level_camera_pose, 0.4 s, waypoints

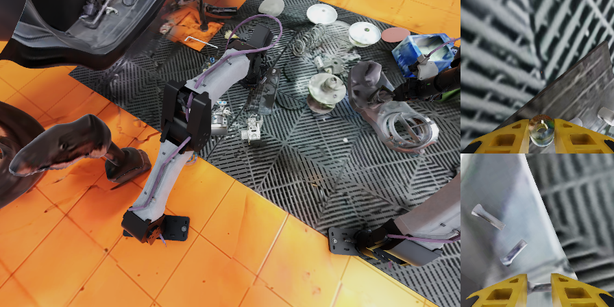R 599 528 379, 2 94 33, 100 0 -6, 17. L 84 541 482, 23 86 45, 60 -49 63, 17. Camera 565, -3 95 31, 100 3 0
R650632345502594533600500494017 L521635371523586545560451563017

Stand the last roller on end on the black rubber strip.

R650632344501594533600501494030 L521633370524586546559450563000
